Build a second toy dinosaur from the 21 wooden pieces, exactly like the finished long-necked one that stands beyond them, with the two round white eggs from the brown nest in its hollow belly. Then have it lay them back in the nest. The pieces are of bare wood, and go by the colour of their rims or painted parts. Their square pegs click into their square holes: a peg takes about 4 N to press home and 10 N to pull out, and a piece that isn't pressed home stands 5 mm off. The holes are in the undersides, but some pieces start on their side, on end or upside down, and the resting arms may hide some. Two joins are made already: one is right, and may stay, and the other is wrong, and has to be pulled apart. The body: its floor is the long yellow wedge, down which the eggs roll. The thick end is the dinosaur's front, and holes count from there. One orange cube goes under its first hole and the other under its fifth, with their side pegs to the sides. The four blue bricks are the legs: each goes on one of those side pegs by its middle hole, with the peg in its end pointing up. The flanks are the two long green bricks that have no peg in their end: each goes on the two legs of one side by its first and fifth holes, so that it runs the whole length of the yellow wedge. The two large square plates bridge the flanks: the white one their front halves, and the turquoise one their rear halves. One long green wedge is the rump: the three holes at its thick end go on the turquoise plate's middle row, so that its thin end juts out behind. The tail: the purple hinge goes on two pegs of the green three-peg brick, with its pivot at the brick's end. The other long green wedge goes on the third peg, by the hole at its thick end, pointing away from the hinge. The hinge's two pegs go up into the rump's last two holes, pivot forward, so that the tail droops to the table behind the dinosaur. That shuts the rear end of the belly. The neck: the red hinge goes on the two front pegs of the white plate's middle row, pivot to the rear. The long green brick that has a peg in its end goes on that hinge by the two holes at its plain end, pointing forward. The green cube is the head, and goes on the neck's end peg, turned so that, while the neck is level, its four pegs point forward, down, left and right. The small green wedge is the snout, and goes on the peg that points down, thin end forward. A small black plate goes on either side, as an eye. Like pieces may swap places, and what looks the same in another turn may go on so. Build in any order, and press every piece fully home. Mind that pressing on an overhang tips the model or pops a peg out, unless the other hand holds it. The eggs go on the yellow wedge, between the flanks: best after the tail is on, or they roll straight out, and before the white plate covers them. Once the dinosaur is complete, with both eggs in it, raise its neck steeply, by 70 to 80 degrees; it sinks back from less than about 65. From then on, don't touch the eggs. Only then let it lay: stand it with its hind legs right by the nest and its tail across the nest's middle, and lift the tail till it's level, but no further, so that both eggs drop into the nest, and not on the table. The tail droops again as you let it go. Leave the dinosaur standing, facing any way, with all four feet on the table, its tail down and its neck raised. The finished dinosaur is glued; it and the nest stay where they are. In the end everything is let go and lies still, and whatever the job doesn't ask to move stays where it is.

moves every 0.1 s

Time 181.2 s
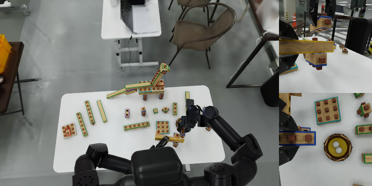C562 R569823348494600492599505484031e619738291 L546833337566535567488593464031e440755293

R488493494498503501490
R492496497e504492504
R495501497e505491505
R500503498
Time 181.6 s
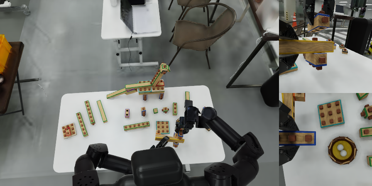C562 R565822345493599490598505482031e620736292 L546833337566535567488592464031e440756293

R498505498 Le498504494
R497505497499501500490 Le498504493
R496506496 L498502500
R496506496e501497503 L498502501
